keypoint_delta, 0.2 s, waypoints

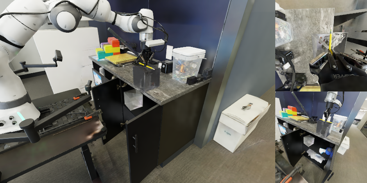R 55 320 968, 0 100 0, -81 0 -59, 7. Camera 497, -1 49 87, 100 2 0

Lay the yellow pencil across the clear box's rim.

R501503500495500497506500505
